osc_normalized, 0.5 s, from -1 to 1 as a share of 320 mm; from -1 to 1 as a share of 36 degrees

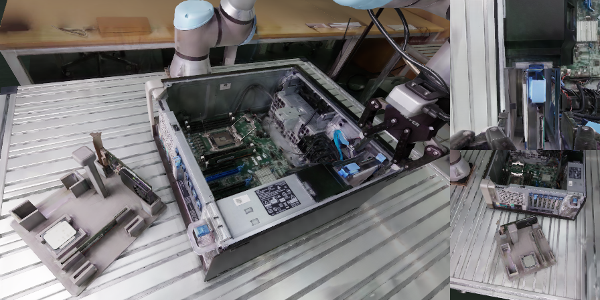R 606 152 195, 0 -2 -100, -100 0 0, 57. Camera 721 -273 495, -55 38 -74, 42 90 15

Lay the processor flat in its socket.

[0.001, -0.004, 0.014, -0.001, 0.002, -0.006, -0.27]
